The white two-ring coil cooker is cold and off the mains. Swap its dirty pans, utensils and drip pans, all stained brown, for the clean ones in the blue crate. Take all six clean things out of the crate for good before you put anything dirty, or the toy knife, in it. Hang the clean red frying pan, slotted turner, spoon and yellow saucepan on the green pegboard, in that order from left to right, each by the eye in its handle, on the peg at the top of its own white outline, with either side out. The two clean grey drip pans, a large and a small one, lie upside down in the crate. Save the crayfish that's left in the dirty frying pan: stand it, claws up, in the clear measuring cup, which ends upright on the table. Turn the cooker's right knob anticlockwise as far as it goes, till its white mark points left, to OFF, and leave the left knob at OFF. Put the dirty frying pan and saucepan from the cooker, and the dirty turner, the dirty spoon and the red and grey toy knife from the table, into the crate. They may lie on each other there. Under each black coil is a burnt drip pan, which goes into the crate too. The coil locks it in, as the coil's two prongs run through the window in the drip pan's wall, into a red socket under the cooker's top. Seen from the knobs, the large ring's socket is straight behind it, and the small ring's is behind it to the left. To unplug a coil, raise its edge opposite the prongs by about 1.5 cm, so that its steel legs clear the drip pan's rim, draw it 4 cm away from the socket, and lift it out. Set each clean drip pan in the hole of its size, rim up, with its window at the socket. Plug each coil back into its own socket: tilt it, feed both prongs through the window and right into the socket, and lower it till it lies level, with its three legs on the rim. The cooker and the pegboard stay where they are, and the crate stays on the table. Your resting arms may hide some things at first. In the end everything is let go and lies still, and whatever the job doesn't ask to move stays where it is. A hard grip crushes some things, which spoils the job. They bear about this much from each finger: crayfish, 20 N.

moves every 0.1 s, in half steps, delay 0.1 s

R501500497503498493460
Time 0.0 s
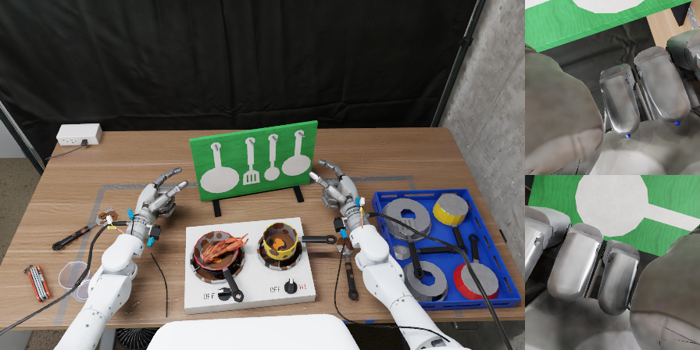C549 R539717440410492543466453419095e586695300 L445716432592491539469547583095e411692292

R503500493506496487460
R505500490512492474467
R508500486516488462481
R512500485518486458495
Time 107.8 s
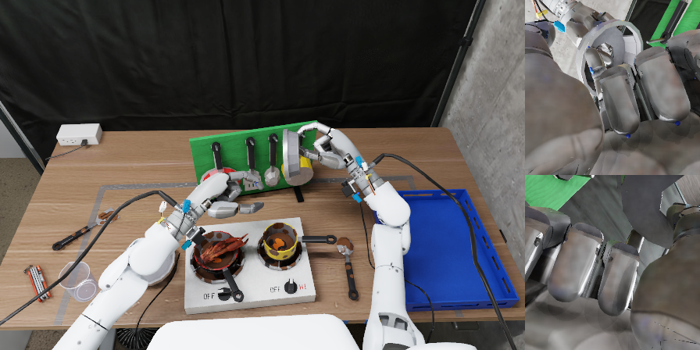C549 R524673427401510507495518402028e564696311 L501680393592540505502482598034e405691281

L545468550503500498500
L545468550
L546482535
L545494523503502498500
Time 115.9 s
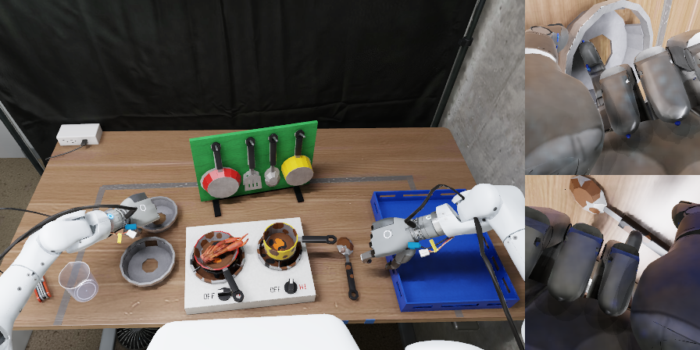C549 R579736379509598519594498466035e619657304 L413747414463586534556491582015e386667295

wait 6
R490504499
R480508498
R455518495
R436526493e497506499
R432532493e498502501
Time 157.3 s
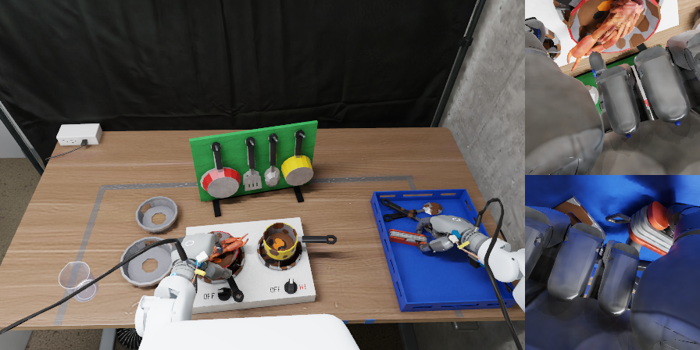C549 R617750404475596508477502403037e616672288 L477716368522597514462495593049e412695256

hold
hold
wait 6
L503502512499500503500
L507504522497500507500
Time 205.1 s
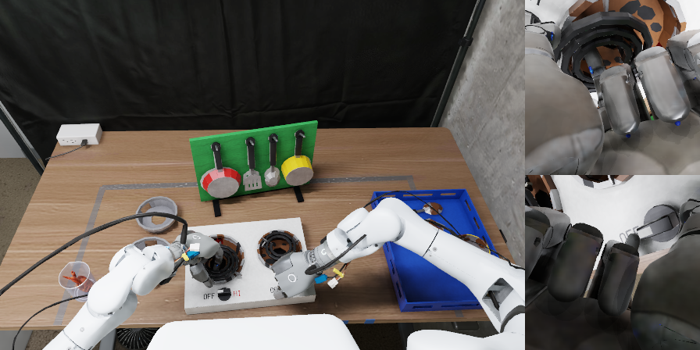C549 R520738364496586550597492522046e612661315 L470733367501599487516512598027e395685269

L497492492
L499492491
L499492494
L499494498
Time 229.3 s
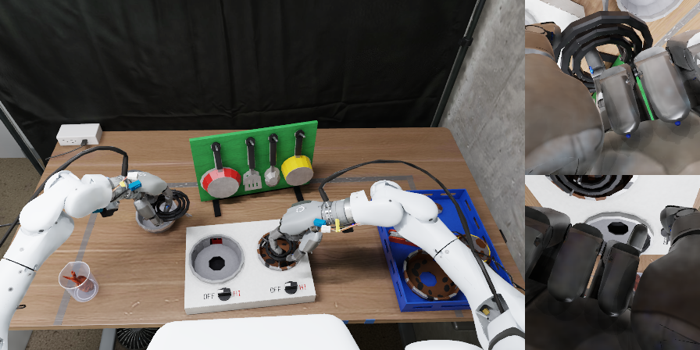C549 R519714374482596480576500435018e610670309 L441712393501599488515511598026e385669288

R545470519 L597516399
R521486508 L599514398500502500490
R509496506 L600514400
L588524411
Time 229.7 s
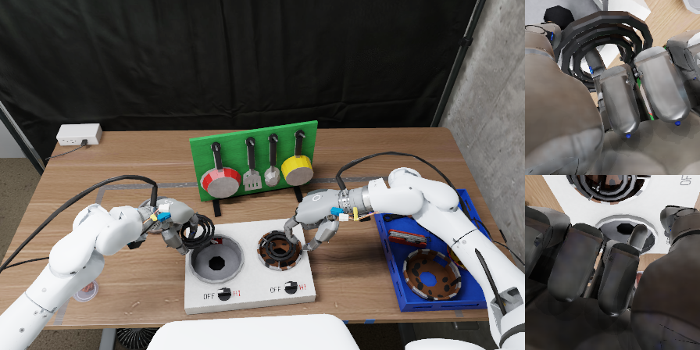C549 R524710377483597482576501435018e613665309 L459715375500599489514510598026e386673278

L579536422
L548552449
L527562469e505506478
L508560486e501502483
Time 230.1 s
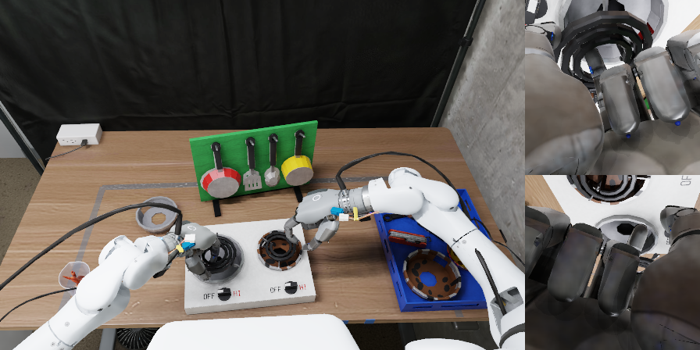C549 R524710377483597482576501435018e613665309 L470723366501599490516510598026e389677272

L501556490
L500538496
L501524494
L501510497
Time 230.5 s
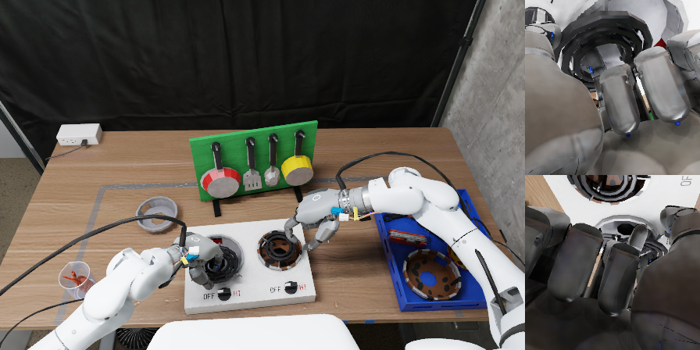C549 R524710377484597482576501435018e613665309 L470731365501599489516511598026e389678271

L501504497
hold
hold
L499506503
L500510504499500503490
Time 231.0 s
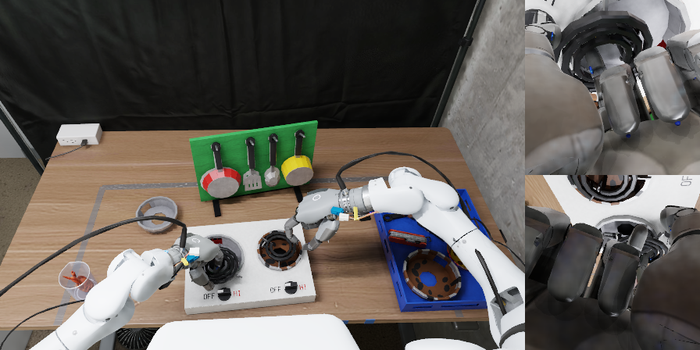C549 R524710377484597482576501435018e613665309 L470732365501599488516511598026e389678271

L499508510
L500504512503500501490
L497502511
L499502510
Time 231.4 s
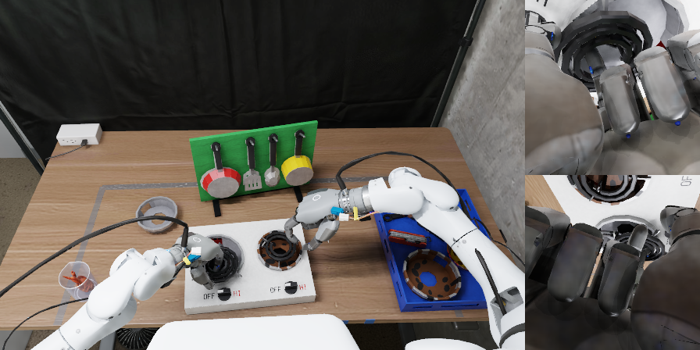C549 R524710377484597482576501435018e613665309 L470733366500599489516511598026e390679272

L499502513
L499500513
L499502513503498501490
L500504514
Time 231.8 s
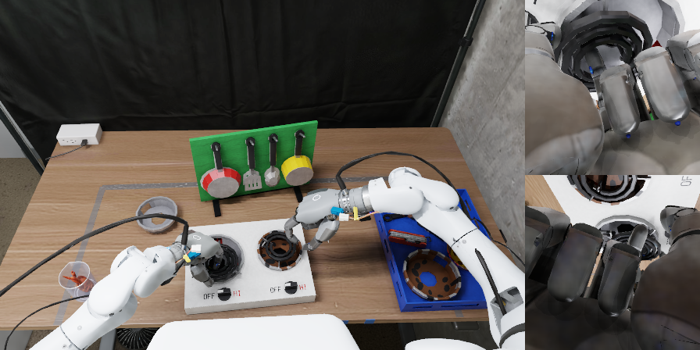C549 R524710377484597482576501435018e613665309 L469733369499600490515510598026e391680273

L501502509
L499502513502500499490
L500502514
L497502511
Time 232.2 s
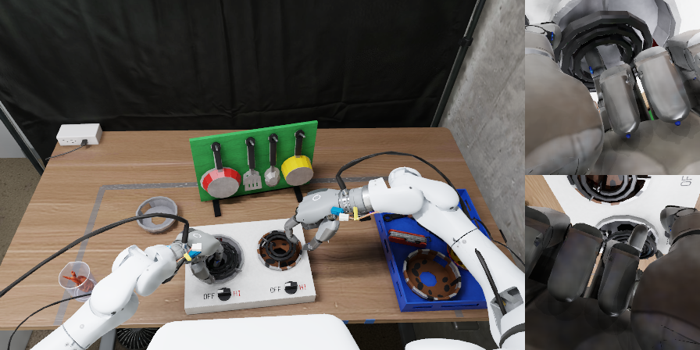C549 R524710377484597482576501435018e613665309 L469734371500600491515509598026e391680274

L499500513503500501490
L498502515
L497502511
L499502513503500501490
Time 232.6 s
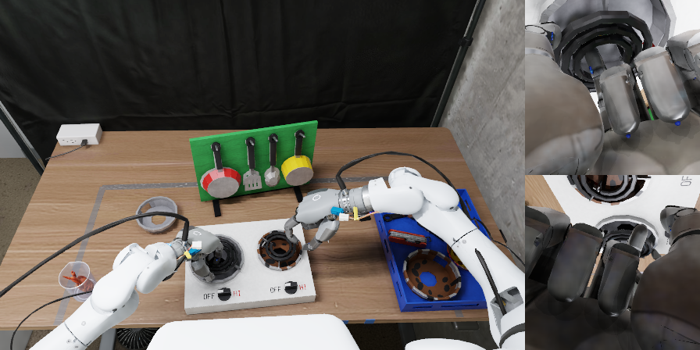C549 R524710377484597482576501435018e613665309 L469735373499600492515508599026e392681275

L500502514
L500502512
L499504506506500501490
L498508501510500501490
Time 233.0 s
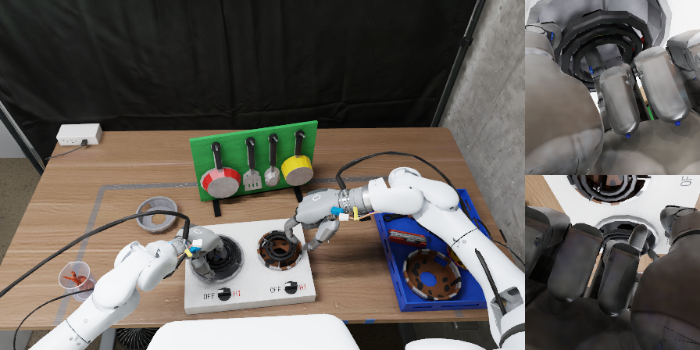C549 R524710377484597482576501435018e613665309 L469735375499600495515506599026e392681275

L499510498510500501490
L498510497510500501490
L499508498
L500500500
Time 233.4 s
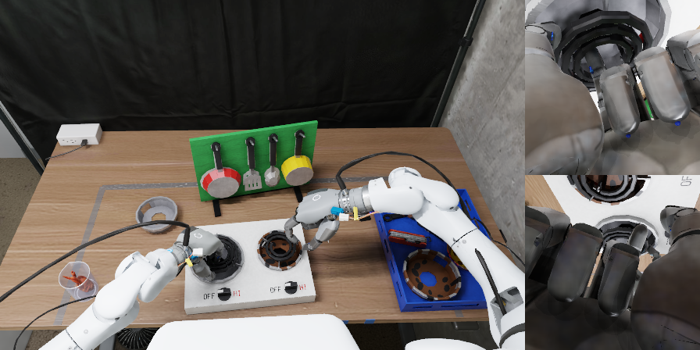C549 R524710377484597482576501435018e613665309 L469736375499600501516499599026e392681272

hold
hold
hold
L500500500500500500519
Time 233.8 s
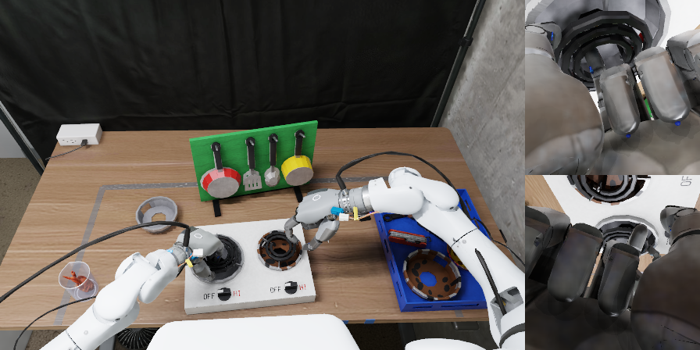C549 R524710377484597482576501435018e613665309 L469736375499600501516499599026e392681272

L500500500500500500519
L500502500500500500515
hold
hold
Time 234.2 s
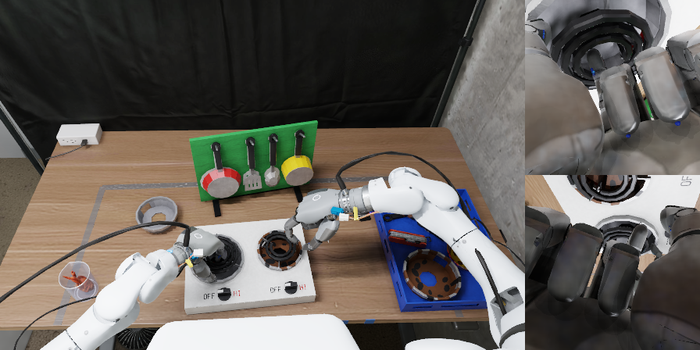C549 R524710377484597482576501435018e613665309 L469737375499600501515499599041e392681272

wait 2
L499490498
L499480498
L491464489
L483454480
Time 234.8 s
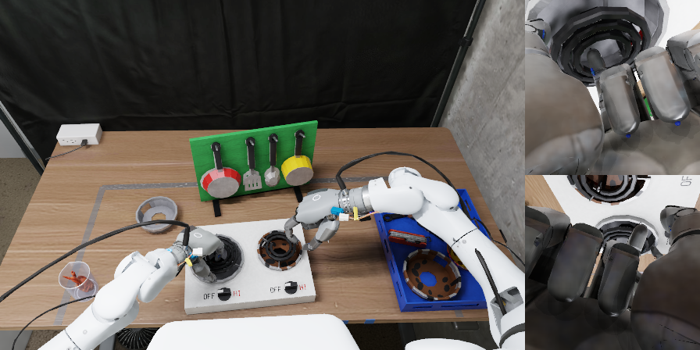C549 R524710377484597482576501435018e613665309 L469733374499600501516500599041e390679271

L472454466
L465460456
L460466452
L460470452
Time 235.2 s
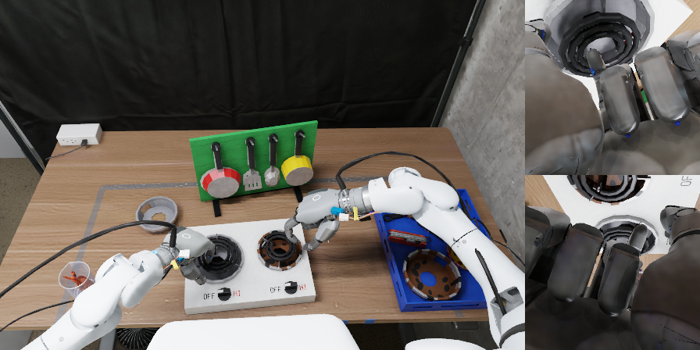C549 R524710377484597482576501435018e613665309 L463725366499600501515499599041e385671264

L469478463
L480486472
L490492485
L499496494
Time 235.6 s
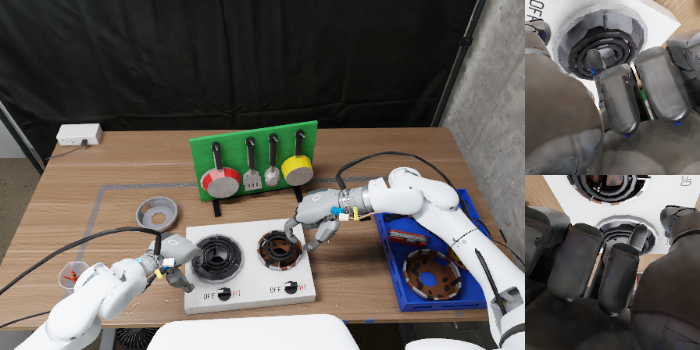C549 R524710377484597482576501435018e613665309 L458722361499600501515499599041e382665258

hold
hold
hold
L506500506500502500460
L509502514500500500460
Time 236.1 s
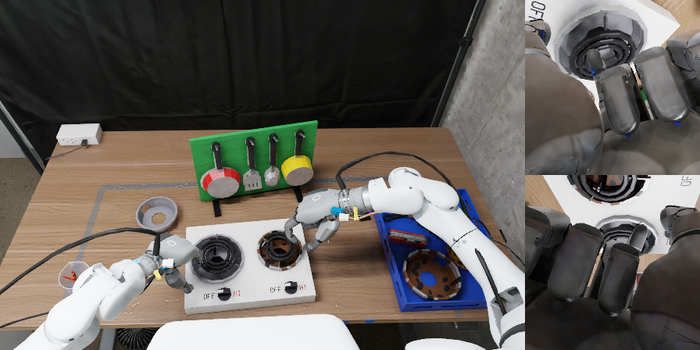C549 R524710377484597482576501435018e613665309 L459722361499600501516499599011e382665258

L514508526500500500489
L521512537
L524512546
L527512551
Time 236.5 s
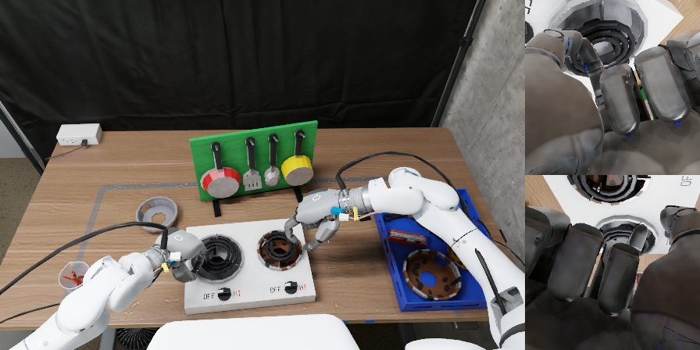C549 R524710377484597482576501435018e613665309 L462724367498600501516499599000e384669266

L529510550499502498500
L529510550
L529510553
L529512550
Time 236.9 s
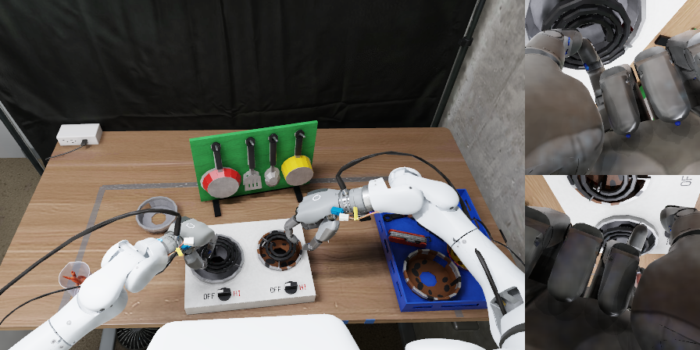C549 R524710377484597482576501435018e613665309 L467726377499600500516500599000e388676275

L527516542
L522522536499502498500
L513530520
L505536511
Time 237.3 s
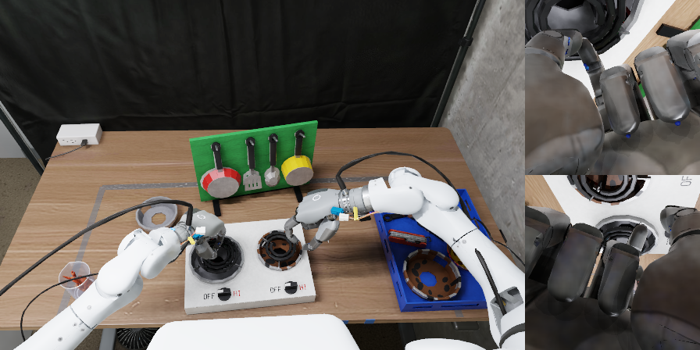C549 R524710377484597482576501435018e613665309 L472730384500600500517500599000e393681282

L502536503
L502532499
L501522497
L500516496
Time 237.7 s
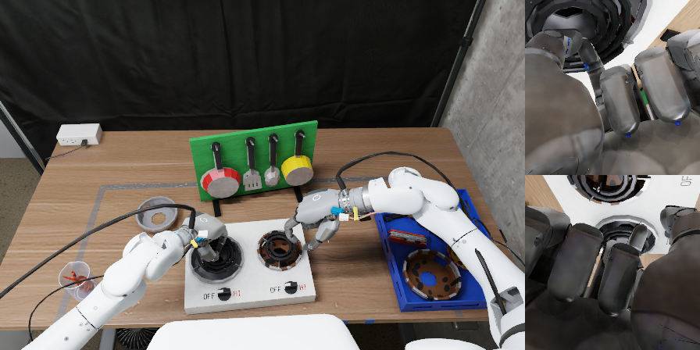C549 R524710377484597482576501435018e613665309 L472735385500600500517500599000e394682282

L501510497
L500506500
hold
hold
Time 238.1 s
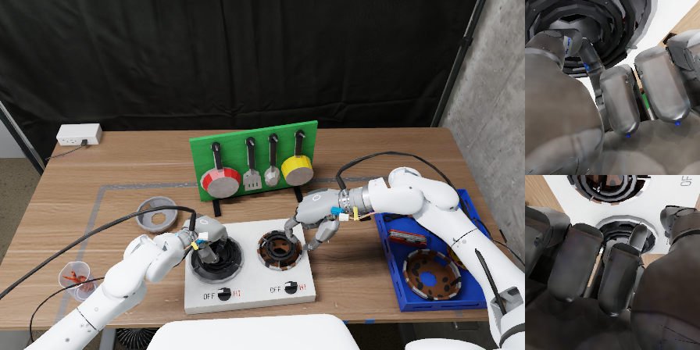C549 R524710377484597482576501435018e613665309 L472737385500600500517500599000e394682282

L503502501
L506502501
L507502500
L507502500
L506500501
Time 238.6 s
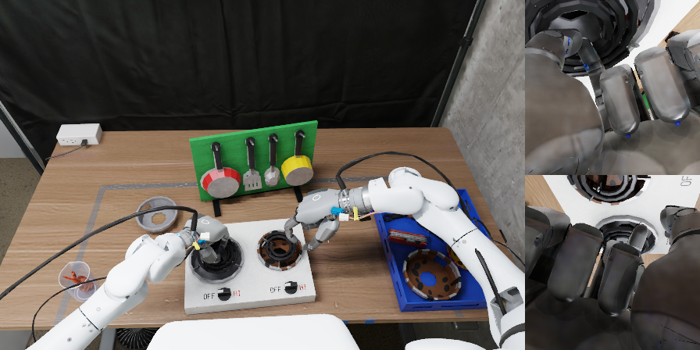C549 R524710377484597482576501435018e613665309 L473737385500600500517500598000e395683282

L507500503
L507500503
L507502503
L506502501
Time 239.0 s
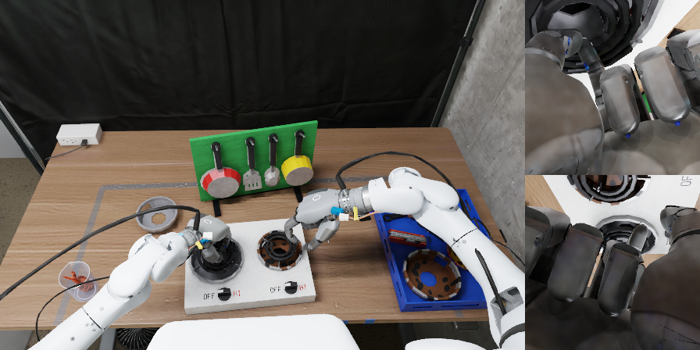C549 R524710377484597482576501435018e613665309 L475737385500600500517500598000e396684283

L506500501
L507500503
L507500503
L506500501
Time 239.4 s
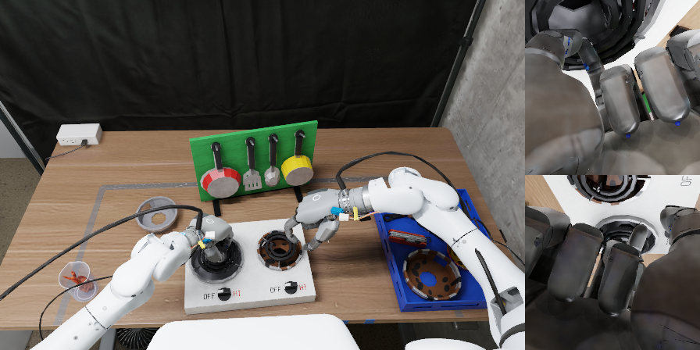C549 R524710377484597482576501435018e613665309 L476737385500600500517500598000e397684284

L506502501
L506502501
L500500500
hold
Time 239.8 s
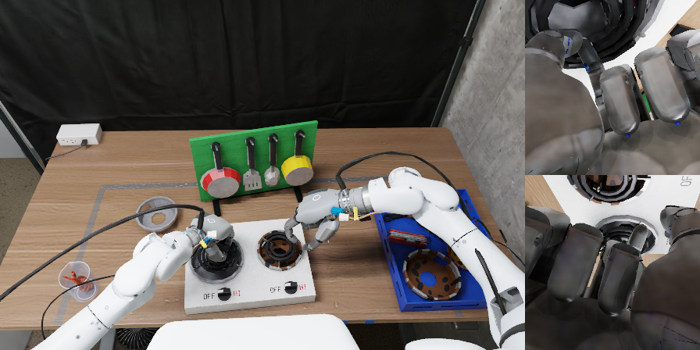C549 R524710377484597482576501435018e613665309 L476737386500600500517500599000e397685284

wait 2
L497496499
L496494498
L489480497
L483468496
L475458490
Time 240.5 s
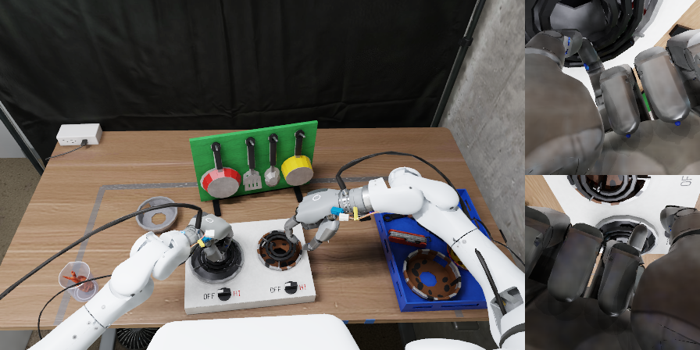C549 R524710377484597482576501435018e613665309 L475734385500600499517501598000e395683283

L468456480
L462464462501498502540
L458474448501498502540
L459482434500500500524
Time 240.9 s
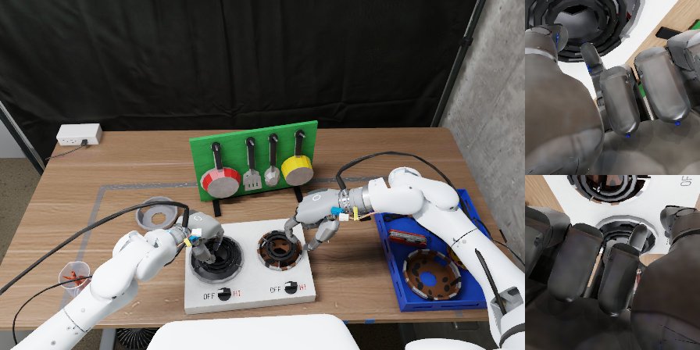C549 R524710377484597482576501435018e613665309 L468726378500600500517500599035e389676276

L456484431500500500506
L455486432
L457488435
L468492449
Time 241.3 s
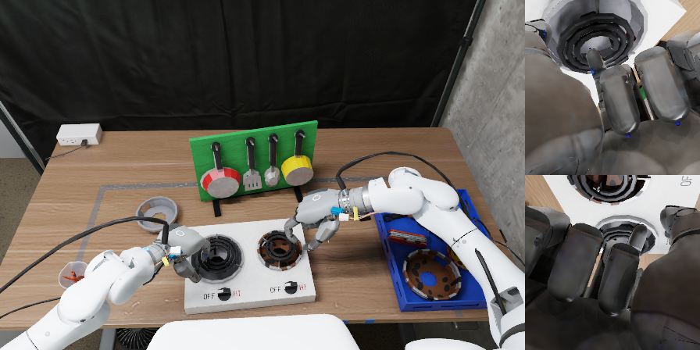C549 R524710377484597482576501435018e613665309 L460723365501600500517499599039e382666264

L477496463
L488498481
L496498493
hold
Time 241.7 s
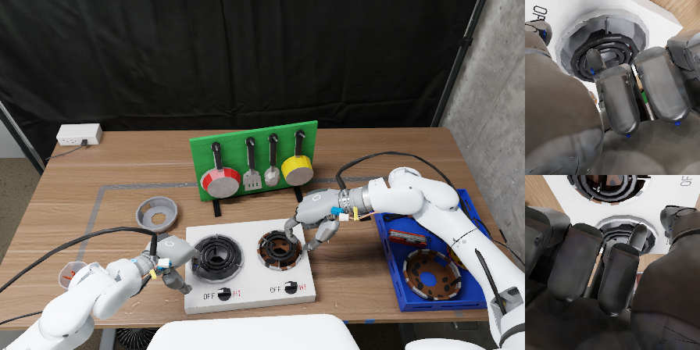C549 R524710377484597482576501435018e613665309 L457723361500600500517500599039e380662257

hold
hold
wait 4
L497506507501500502460
L493510511501500502460
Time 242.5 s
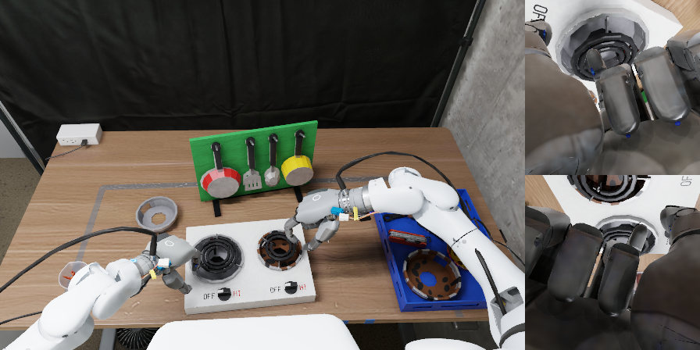C549 R524710377484597482576501435018e613665309 L457722361500600500517500599009e380662258

L484520524498500501492
L480528532
L475532539
L476534541
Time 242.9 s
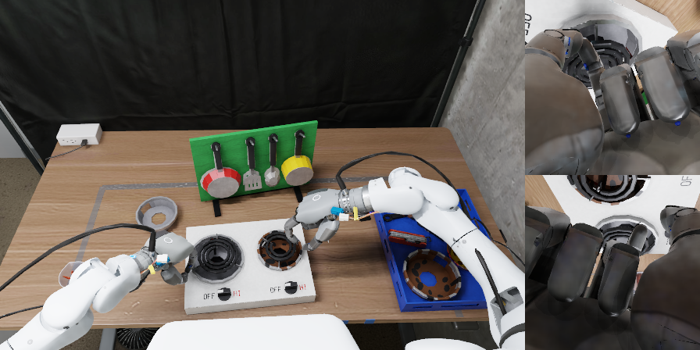C549 R524710377484597482576501435018e613665309 L454727366500600500517500598000e381663262

L474534542e508520524
L474532542e509522522
L478530537
L484530531
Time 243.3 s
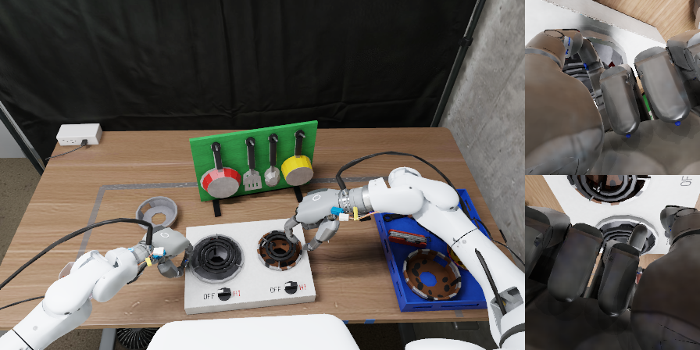C549 R524710377484597482576501435018e613665309 L450733374500600500517500598000e382666266

L493528519
L499524510
L500518504
L501512502
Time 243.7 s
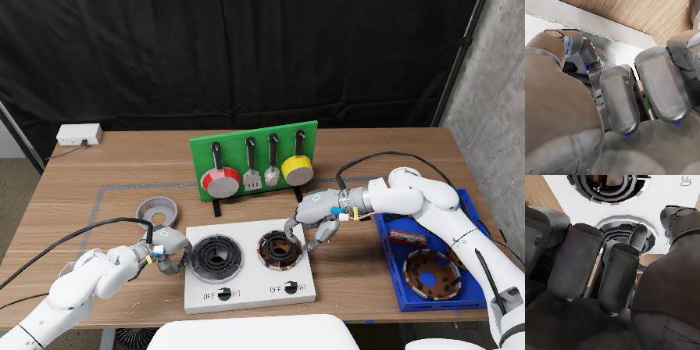C549 R524710377484597482576501435018e613665309 L449738376500600500517500599000e383668268

L501506502
L501504502
L498504501
L496504500
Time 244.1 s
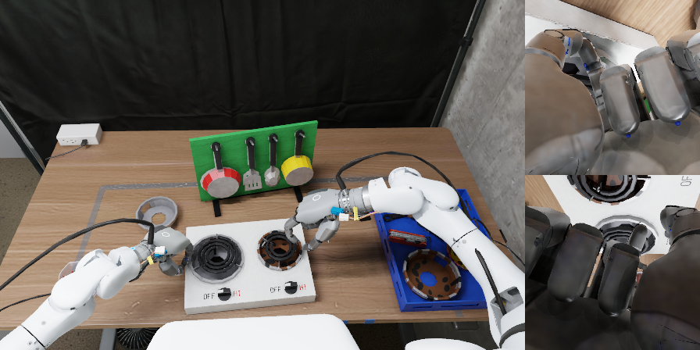C549 R524710377484597482576501435018e613665309 L449738377500600500517500599000e383669268

L497502502
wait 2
L502504499
L503504501
L506504501
L505502504
L505502504
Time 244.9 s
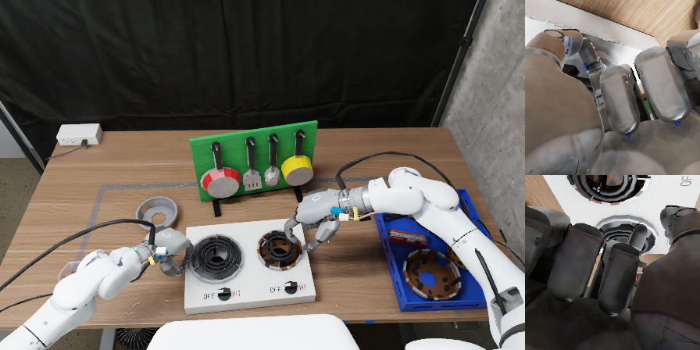C549 R524710377484597482576501435018e613665309 L450739377500600500517501598000e384670269

L505502504
L506502501
L507504500
L500500500
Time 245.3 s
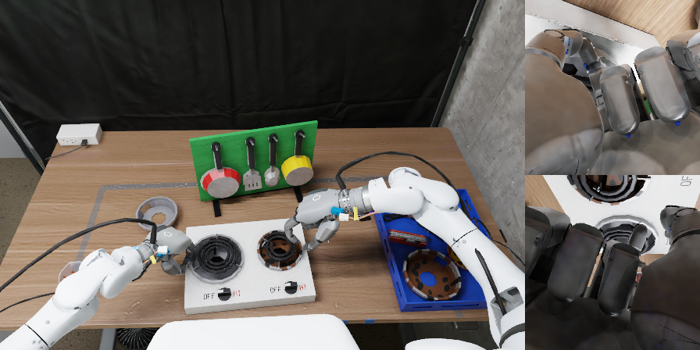C549 R524710377484597482576501435018e613665309 L450739377499600500517500599000e384670269

L500500500
hold
hold
hold
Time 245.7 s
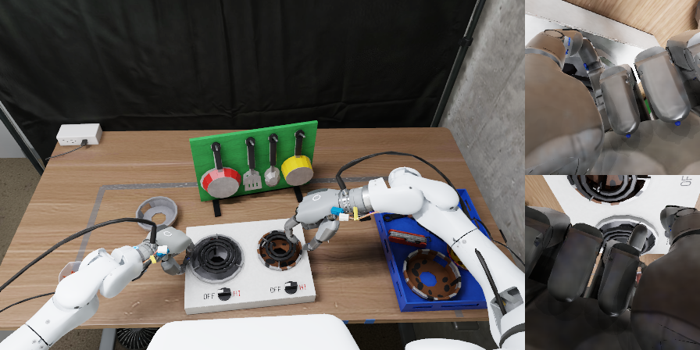C549 R524710377484597482576501435018e613665309 L450739378499600500517500599000e384670269

L497498499
L494496499
L491486496
L490474495
L499460484503500501540
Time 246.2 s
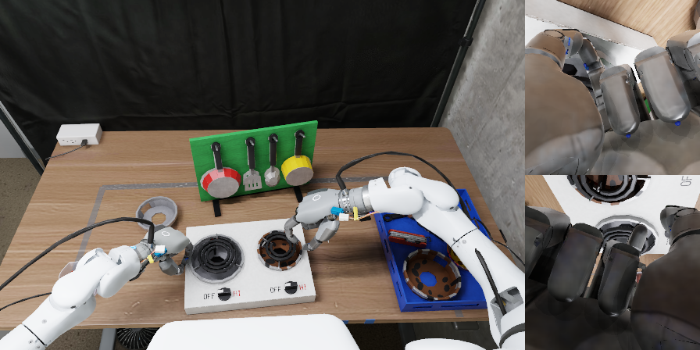C549 R524710377484597482576501435018e613665309 L449737376500600499517501599000e383668268

L507452477503500501540
L521454458500500500524
L529456449500500500506
L535462443
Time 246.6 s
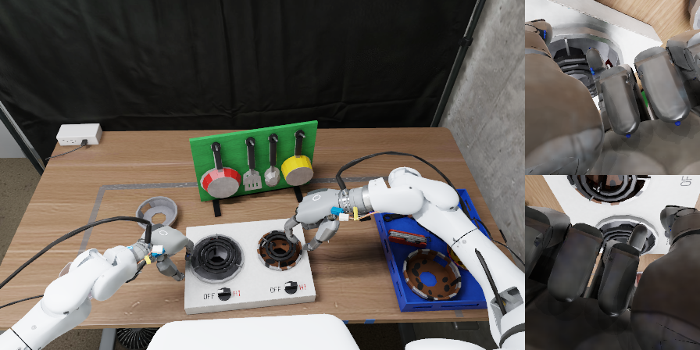C549 R524710377484597482576501435018e613665309 L452728369500600500517500599039e381664264

L533464444
L524472459
L518480472
L509490487
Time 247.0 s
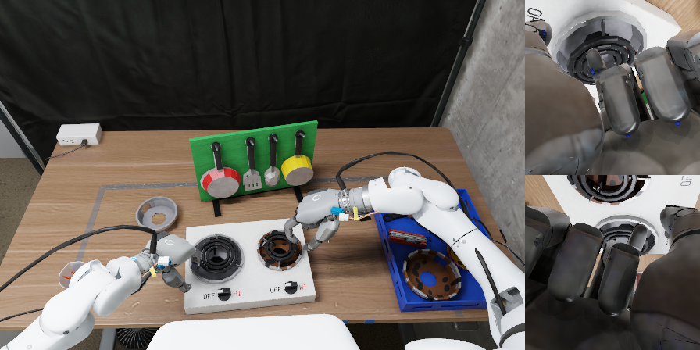C549 R524710377484597482576501435018e613665309 L457723361500600499517501599039e381662258

L504496495
hold
hold
L501496502
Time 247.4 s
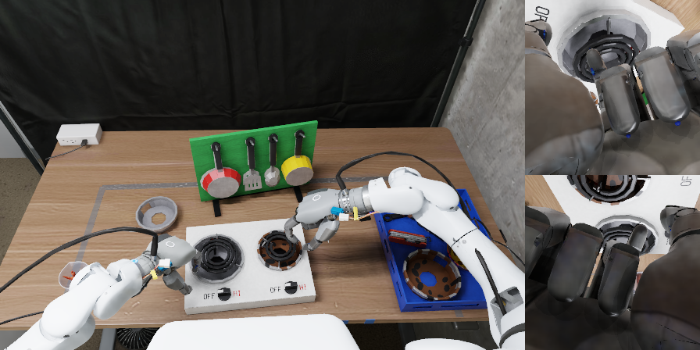C549 R524710377484597482576501435018e613665309 L458722360500600500517500599039e381663259

L501496502
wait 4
L505502508
L512506519499500503500
L525518532
L537522543498500504500
L543526549498500504500
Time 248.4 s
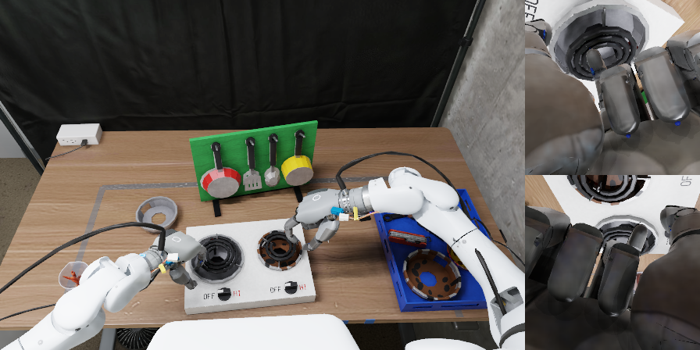C549 R524710377484597482576501435018e613665309 L461725366497600499516502599039e382667266

L547524553499502503500
L536528539
L526530526498502501500
L511528510
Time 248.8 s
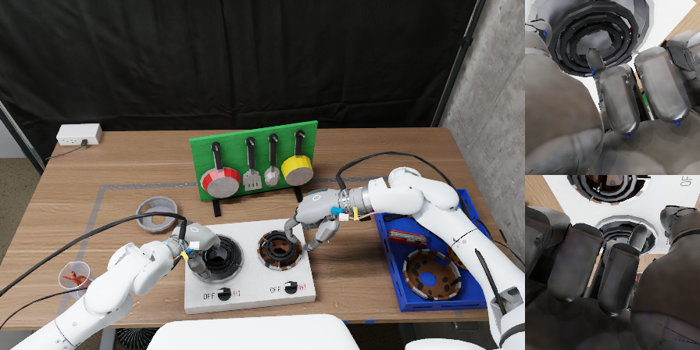C549 R524710377484597482576501435018e613665309 L468730374495600499517502599039e387675275

L506522501
L500514500
L499508498
L499504498
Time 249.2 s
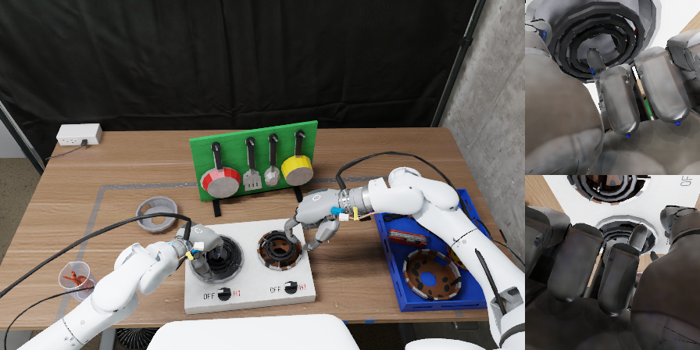C549 R524710377484597482576501435018e613665309 L468732375495600498517502599039e389677277

L501504497
L501504497
L501504497
L499504498
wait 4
L501506497
L500510496502498499500
L500516496
L498520497
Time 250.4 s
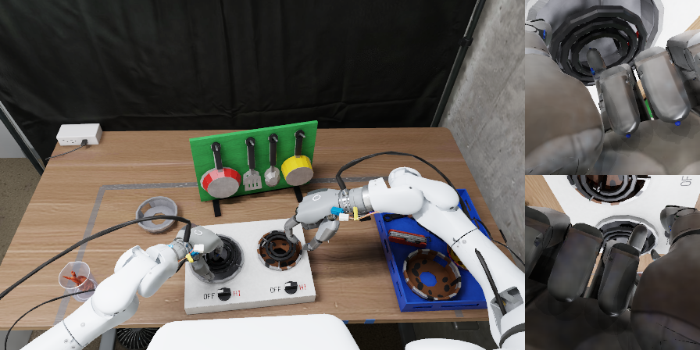C549 R524710377484597482576501435018e613665309 L468734374496600499516502599039e389677276

L500516500
L503512501
L503506501500500500460
L501502502500500500460
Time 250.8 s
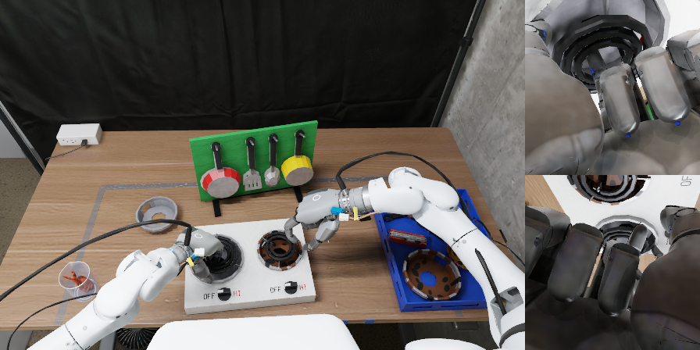C549 R524710377484597482576501435018e613665309 L468737374496600499516502599026e389678275

L500502500498500501476
L500502500497500499476
L500502500499500498476
hold
